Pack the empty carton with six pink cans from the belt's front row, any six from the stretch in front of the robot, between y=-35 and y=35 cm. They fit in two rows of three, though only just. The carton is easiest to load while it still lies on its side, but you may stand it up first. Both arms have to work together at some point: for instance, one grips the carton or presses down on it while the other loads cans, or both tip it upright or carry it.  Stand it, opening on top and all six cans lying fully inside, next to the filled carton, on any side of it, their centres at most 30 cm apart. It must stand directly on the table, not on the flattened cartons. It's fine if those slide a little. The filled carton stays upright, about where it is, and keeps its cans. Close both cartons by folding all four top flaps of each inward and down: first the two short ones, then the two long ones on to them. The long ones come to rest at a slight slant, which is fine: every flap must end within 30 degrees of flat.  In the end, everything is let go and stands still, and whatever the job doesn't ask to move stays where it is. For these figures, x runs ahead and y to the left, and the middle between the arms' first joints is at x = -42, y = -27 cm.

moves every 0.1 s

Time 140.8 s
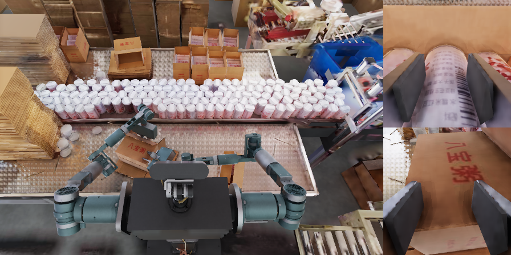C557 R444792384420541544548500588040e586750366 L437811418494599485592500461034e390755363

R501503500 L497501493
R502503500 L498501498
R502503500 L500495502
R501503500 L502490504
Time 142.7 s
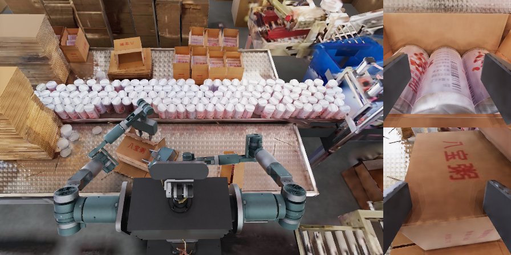C557 R445790383421542544549500587060e587750367 L438800421495599488592500461060e390751366

R504476498 L505473511508500497500
R505476498 L504473512508500497500
R503485499 L502484507504500498500
R501495500 L500496502
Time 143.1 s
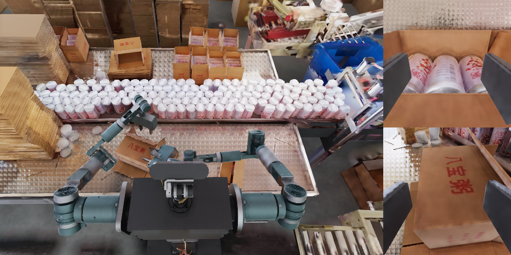C557 R447782382421542544549500587060e588746369 L440791425499600497592500460060e389749367

R500500500
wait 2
R499499500498501500500e498500500
R499497500492505502500e496502499
R500494501486510505500e494504497
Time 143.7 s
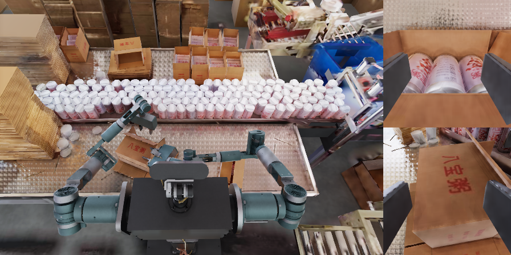C557 R447782383423544545553507584060e588747369 L440791425499600496592500461060e389749367

R500491499479514507500e492506496
R501490496474517508500e489507494
R502489494470519509500e487508493
R503490490468521509500e486509492
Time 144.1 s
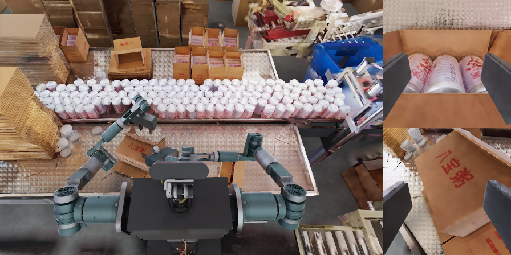C557 R449779382430555545570544556060e583750366 L440791425499600496592500461060e389749367

R504490488467521508500e485509492
R504489484467520508500e486508492
R506489482468520507500e487508492
R507489480471518506500e488507492
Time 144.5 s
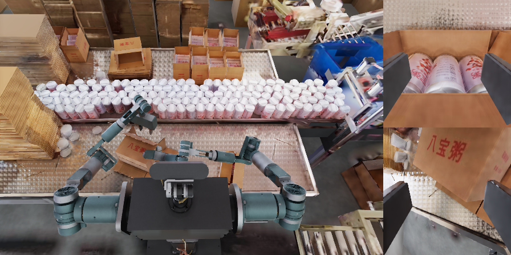C557 R452775375436568536574567505060e578753363 L440791425499600496592500461060e389749367

R507490482475516504500e489506493
R506491483478513503500e490505494
R504492487484509502500e494503496
R502496493491505501500e496502498
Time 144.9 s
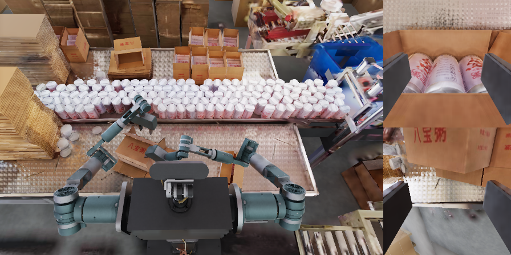C557 R454772369440575526570566473060e574755361 L440791425499600496592500461060e389749367

R500498497497502501500e499501499
hold
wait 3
L501499500e501500500
L501499499499502499500e501501500
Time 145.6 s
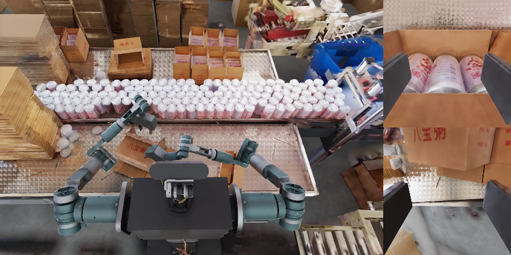C557 R454771369439575526569566471060e574755360 L440791425499600496592500460060e389749367

L502498498499504497500e501502499
L502497498499506496500e501503498
L503496497498509495500e502504498
L503495496497510494500e503505497
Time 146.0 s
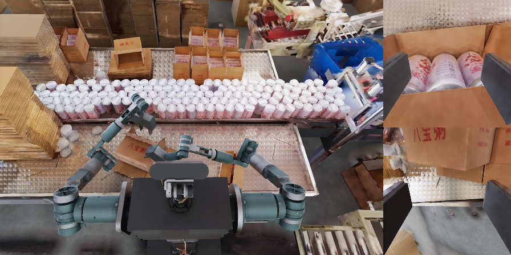C557 R454771368439575526569566471060e574755360 L440790424504600494587493451060e390751366

L504494495497511492500e504506496
L504493495498513491500e503507495
L503493495499514490500e504508495
L503493494499515488500e504509494
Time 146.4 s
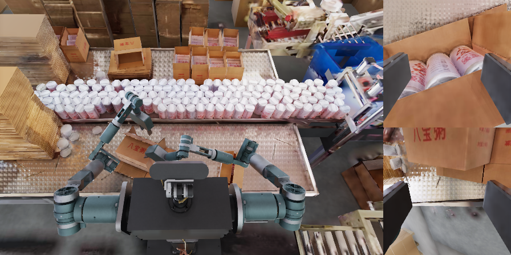C557 R454771368439575526569566471060e574755360 L442787422517598489573480434060e391754364

L503492494499516487500e505509494
L503492494500517487500e506508494
L502492493501517486500e506509493
L501492493502517485500e506510492
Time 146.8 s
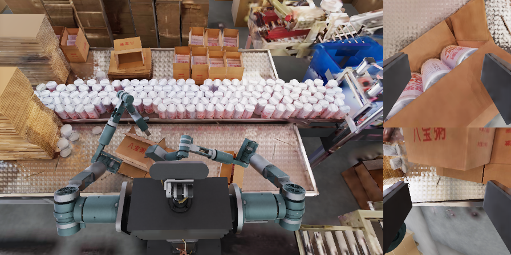C557 R454771368439575526569566471060e574755360 L443783419533593483547468418060e394758361

L500492493504518484500e506510492
L499492493505518483500e507511491
L497493492506517483500e508511491
L497493492507516483500e508511490
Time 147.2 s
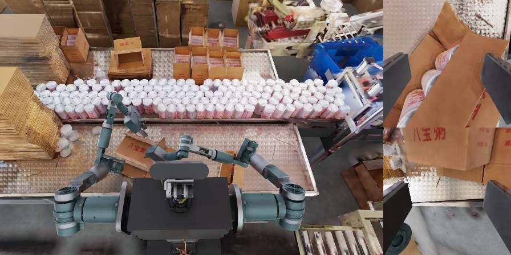C557 R454771368439575526569566471060e574755360 L442780416550584479515468406060e397762358

L496494492508516483500e508510490
L495495492510515483500e508510490
L495495492511514483500e508510490
L494497492511512484500e508509490
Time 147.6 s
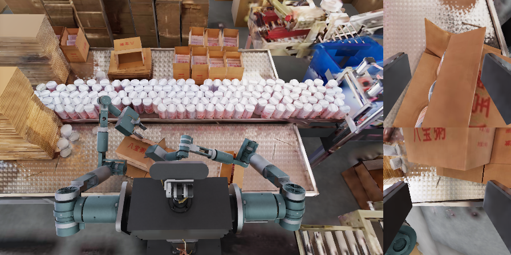C557 R454771368439575526569566471060e574755360 L439778412565573479486484402060e400766354

L494497492511511484500e508508490
L494498492511510485500e507507491
L493498492512509486500e508507491
L493499492512508487500e508507491
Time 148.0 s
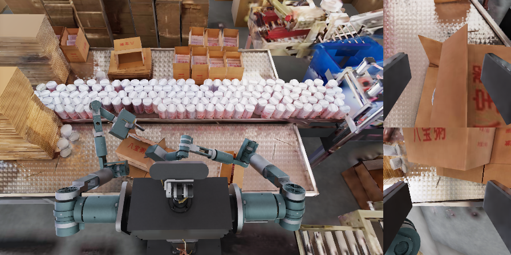C557 R454771368439575526569566471060e574755360 L436777408577561480470507405060e403769350

L494500492511507487500e507506492
L494500493510506489500e506505493
L495500493510505491500e506505493
L495501494509503492500e505504494
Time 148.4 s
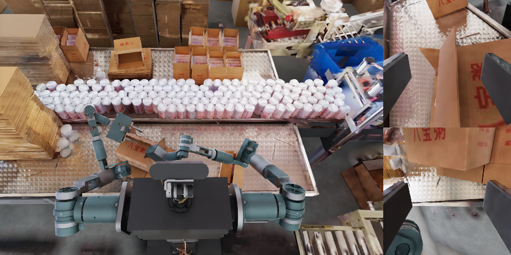C557 R454771368439575526569566471060e574755360 L434777405584552482464527411060e406771347

L496501495507502493500e505504495
L497501496506502495500e504502496
L498500497504502496500e502501498
L499500498502501498500e501501499
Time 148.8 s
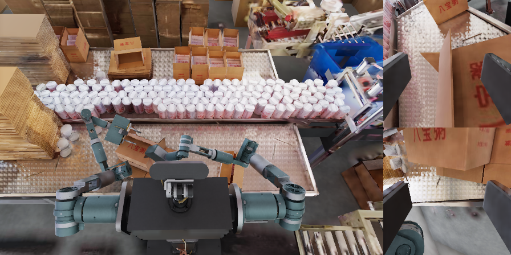C557 R454771368439575526569566471060e574755360 L433777404587547484464537414060e407772346

Le501500499
hold
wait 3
L500504504
L501509507
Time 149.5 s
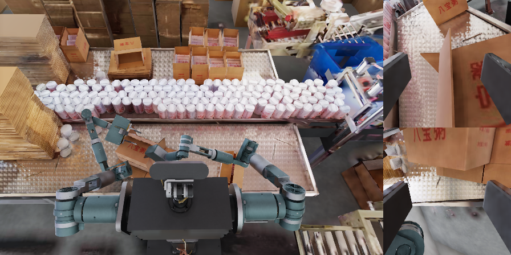C557 R454771368439575526569566471060e574755360 L433778404587546483464537415060e406772346

L502510508500500499485
L502510508500500499485e484503498
L502511508500500500494e482503498
L501511507
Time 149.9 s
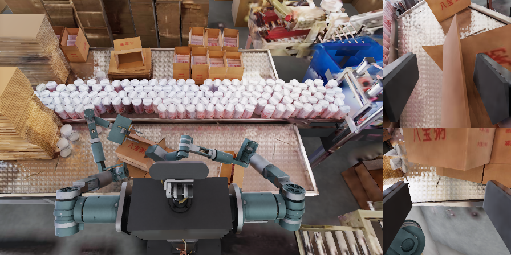C557 R454771368439575526569566471060e574755360 L434782408587546484464538415046e402773345

L503510507
L503510507
L501506504
Le493501500
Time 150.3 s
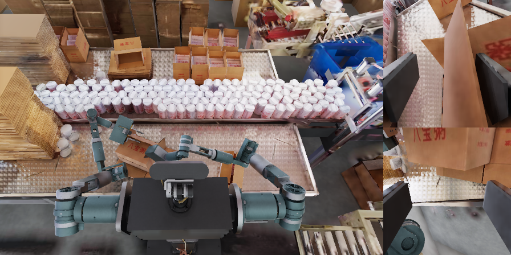C557 R454771368439575526569566471060e574755360 L435785410587546483464538415046e401773345

L500500500500500500460e494501499
L499501500500501500460
L500500500500500500476
L500500500500500500493
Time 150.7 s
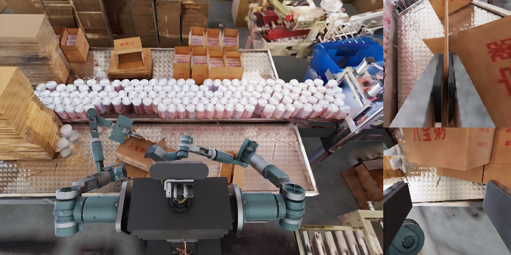C557 R454771368439575526569566471060e574755360 L435785411587546484464538414003e399773345

hold
hold
hold
L500494500
L500488499
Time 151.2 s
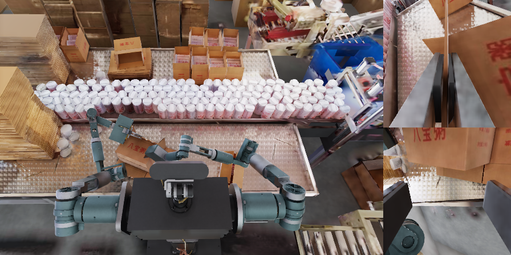C557 R454771368439575526569566471060e574755360 L435785410587546483464536414003e399773345

L499486499
L500486500
L500485500e493499501
L500485500e492500501
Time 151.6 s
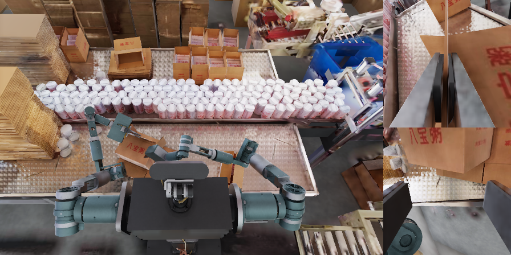C557 R454771368439575526569566471060e574755360 L434780409587547482463535414002e398772346

L499486499
L500486499
L500484500
L500484500
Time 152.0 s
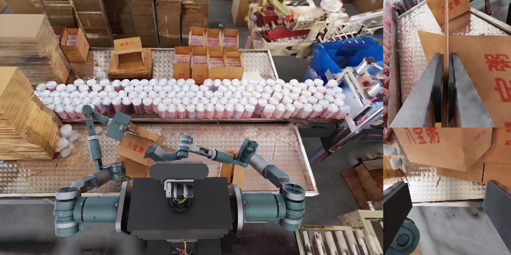C557 R454771368439575526569566471060e574755360 L434774408586547482463535414002e398771347

L500490500e494499501
L501496501e494501499
hold
hold
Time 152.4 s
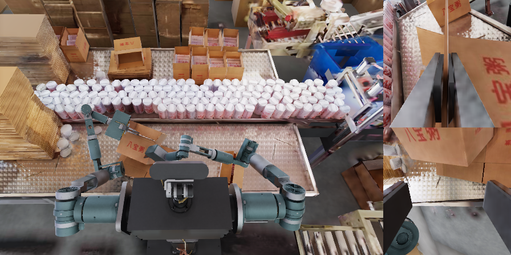C557 R454771368439575526569566471060e574755360 L434773409587547482463536414002e397771348

hold
L498498495500500500498
L495497490498500501498
L495496489
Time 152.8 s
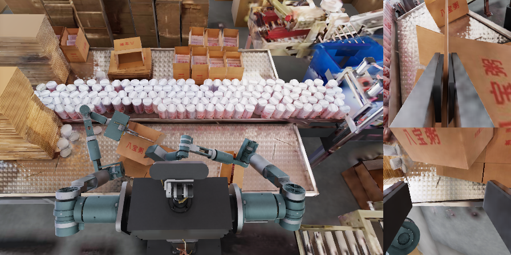C557 R454771368439575526569566471060e574755360 L433772406586547482463534414002e397771347

L495496488498500501498
L494497487497500501498
L495497489e493504494
L495498489498500501498e491505493
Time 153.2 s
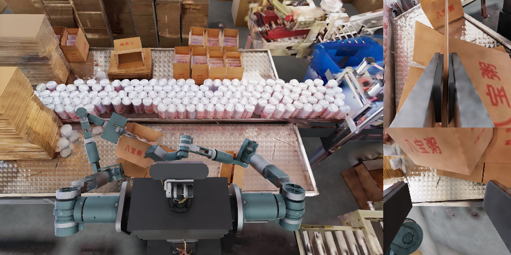C557 R454771368439575526569566471060e574755360 L430770401586547480462532413002e396773345

L494499487497499502498
L494499487497499502498
L494500488497500501498
L494500488497500501498
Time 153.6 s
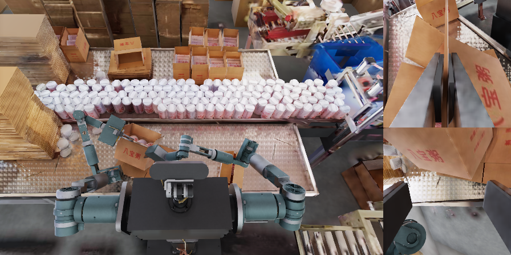C557 R454771368439575526569566471060e574755360 L428769395585548479462527412002e395775342

L495500488
L495500489498500501498
L494501488497500501498
L494502487497500501498
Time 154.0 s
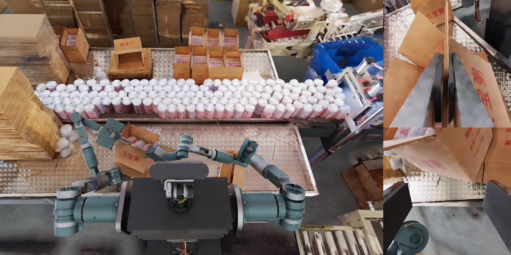C557 R454771368439575526569566471060e574755360 L426769390584549477462524411002e395776340

L495502488497500501498e494505493
L495502488497499502498e493505492
L494503488497499502498
L494504488497500501498
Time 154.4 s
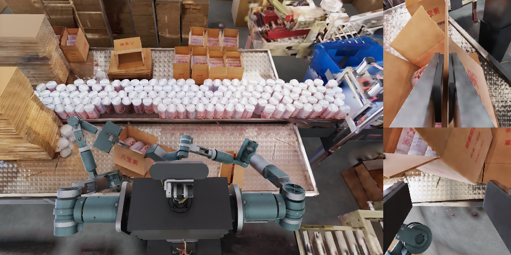C557 R454771368439575526569566471060e574755360 L424770385583549475462520410002e394778337

L494504489
L495504489498500501498
L495505488497500502498
L494506487497500502498
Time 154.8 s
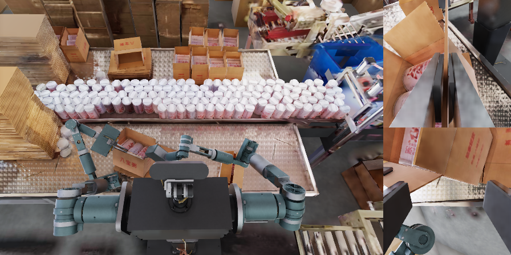C557 R454771368439575526569566471060e574755360 L421772380583550473461516409003e393779334

L494505489497500501498
L495506489497499501498
L495507489497499501498
Re500500500 L497504494e493503493
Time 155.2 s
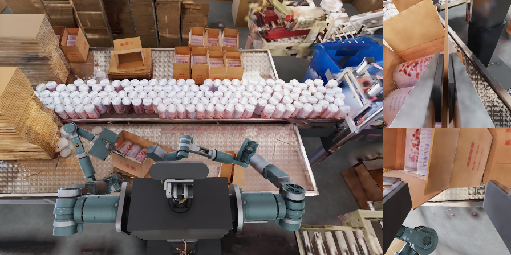C557 R454771368439575526569566471060e574755360 L419774375582550472461513409002e393781331

L497504494498500501498
L496506491
L495508490497500501498
L495509490497500501498
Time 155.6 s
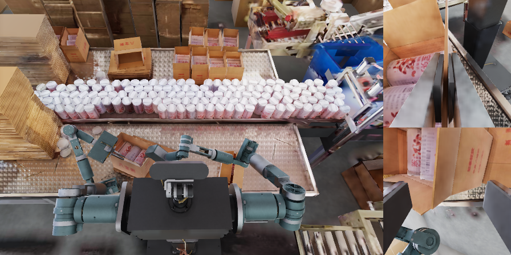C557 R454771368439575526569566471060e574755360 L418776372581550470460510409002e391782328

Re500500500 L497506494e494503492
L498505494498499501498
L497506494
L497508493498500501498
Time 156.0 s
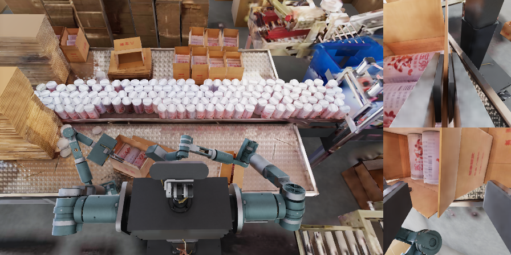C557 R454771368439575526569566471060e574755360 L417779369581550469460507408002e389784325

L496509491498500501498
L495510491498500501498
Re500500500 L497506495e494502492
L499503497
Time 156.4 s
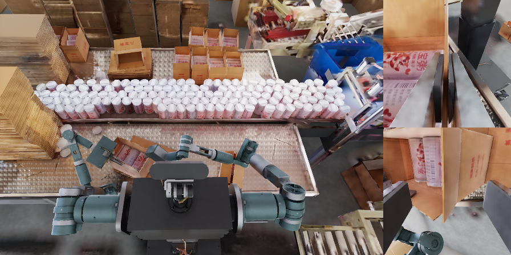C557 R454771368439575526569566471060e574755360 L416781367581550469460507408002e388785322

L499502498
hold
L500501500498499501528
L500501500498499501528
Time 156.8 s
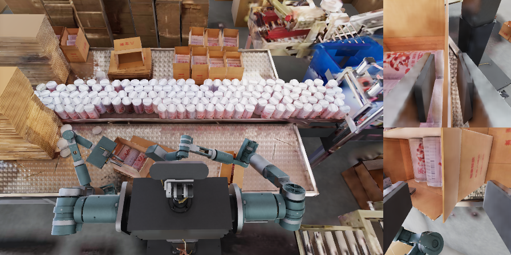C557 R454771368439575526569566471060e574755360 L416781367581550469461506408024e388785322

L500500499500500500512
hold
hold
hold
Re500500500 L500500500500500500530e493500498
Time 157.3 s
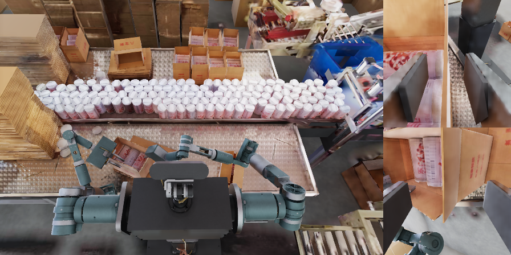C557 R454771368439575526569566471060e574755360 L416781367581550469461506408040e388785322

L499483500500500500530
L498467498499500500510
Re500500500 L500478500e492495508
L500477508499497502500
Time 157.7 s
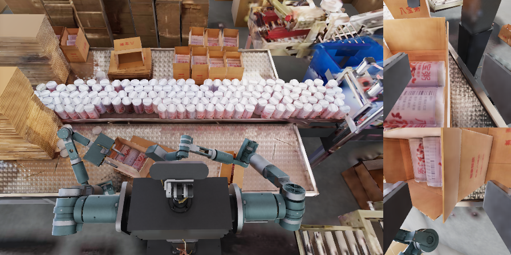C557 R454771368439575526569566471060e574755360 L415772367581550469462504408060e385782326

L498464514497495505500
L498460523496492506500
L498463529495489508500
L499467527495490508500
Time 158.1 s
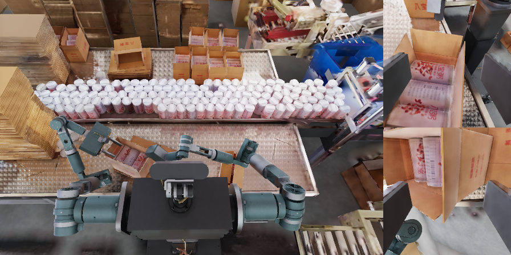C557 R454771368439575526569566471060e574755360 L414756376579556475474493404060e380775338

L499469524496491506500
L499482513499495503500
L500495503
hold
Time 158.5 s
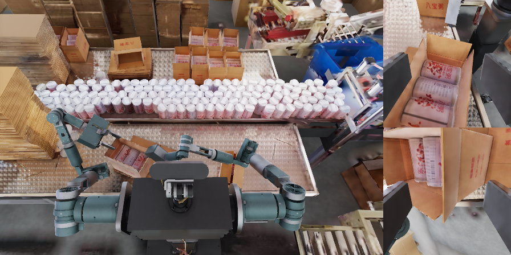C557 R454771368439575526569566471060e574755360 L414750381578559479481490402060e378770344

hold
L500501500498499501500e498499500
L499504502495496504500e495499500
L497509505492492509500e493498500
L495513507488488513500e490497500
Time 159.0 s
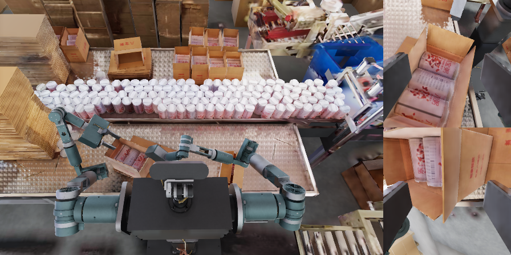C557 R454771368439575526569566471060e574755360 L413753383574564480491479403060e376769344

L493516509485485516500e488496500
L490519510483482518500e486495500
L488519510483479519500e485495500
L486521510484476521500e484494499
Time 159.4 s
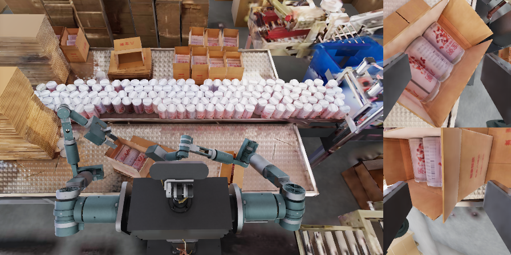C557 R454771368439575526569566471060e574755360 L409761387560578482528458414060e370767344

L484521510486475522500e484494499
L483520509487475521500e485494499
L483518508489476519500e486494499
L483516507492478518500e487494499
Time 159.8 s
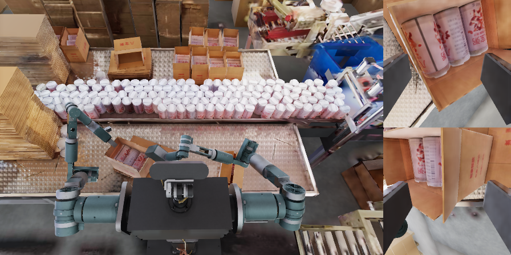C557 R454771368439575526569566471060e574755360 L401769391540590485569460440060e364764344

L484514506494480516500e489495499
L486512505495483513500e491495499
L490508504497488509500e493496500
L494504502498493505500e496498500
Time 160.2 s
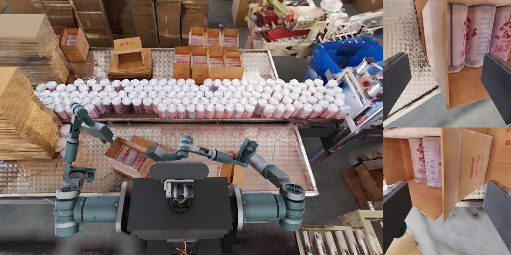C557 R454771368439575526569566471060e574755360 L396773393527595487586470460060e361763343

L497502500499497502500e498499500
hold
hold
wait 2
R498505501 L500505500
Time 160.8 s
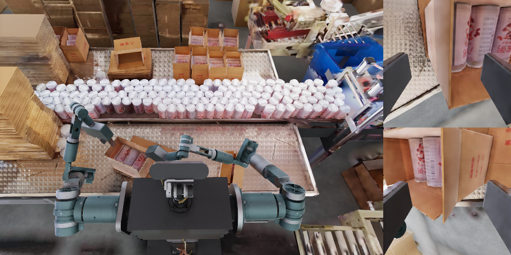C557 R454771368439575526569566471060e574755360 L396774393527596487587470461060e361763343

R495511501 L500509500
R494513502 L501511500
R495512502 L500510499
R495513502 L500510499
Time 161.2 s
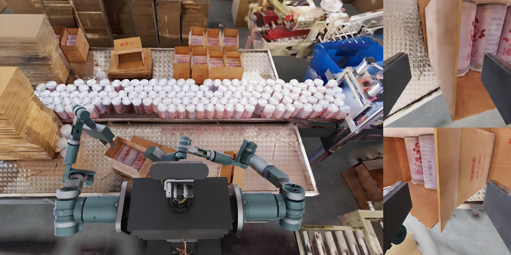C557 R452776369439575526569566471060e574756359 L396778393527596487587471462060e360764341

R494513501e500497502 L500511500
R494513501499500500500e500496503 L500511499
R496509502 L500508499
R496510502 L500508499
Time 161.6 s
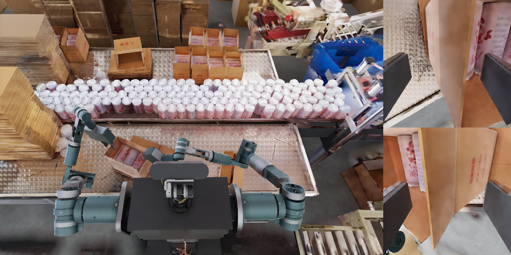C557 R449781370439575525569566470060e574756359 L396782393527596487587471462060e360766339

R494512502 L500510500
R495513501 L500511499
R495511501 L500509499
R495510501 L500508499e505505496
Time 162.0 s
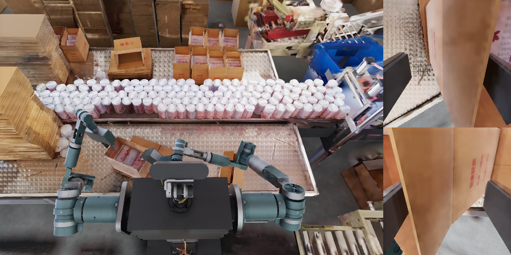C557 R447786371439575525569566470060e573757358 L396786393526596487588471462060e360767337

R496509501 L500508500e505505497
R497508501e499497502 L502507500
R498504501e500496503 L501503499
hold
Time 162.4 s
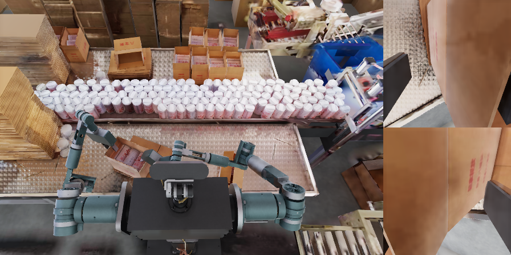C557 R446788371439575525569566470060e573757358 L396788393526596487588471462060e361769336

R500500500499501500460 L500500500500499501460
R500500500499501500460 L500500500500499501460
R500500500500500500461 L500500500500500500461
R500500500500500500475 L500500500500500500475
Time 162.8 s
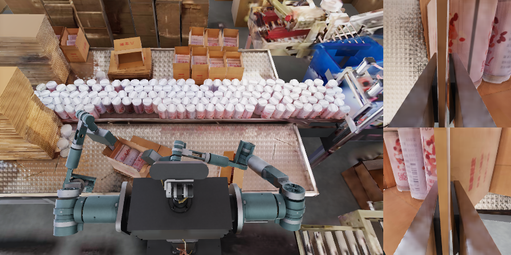C557 R446789371439575525569566470004e572757358 L396788393526596487588471462003e361769336

hold
hold
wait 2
R500494500 L500495500
R500489500 L500489500
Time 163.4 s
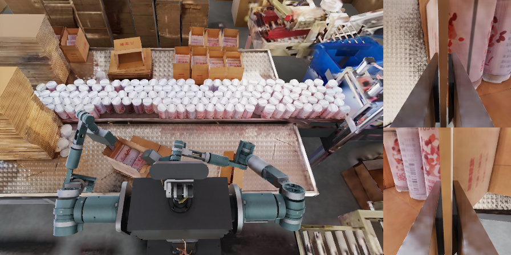C557 R446788371440576524570565469003e572757358 L396787393526596487588471462002e361768336

R500487500 L500487500
R499485500 L499486501
R499485501 L499487501
R499485501 L500487500
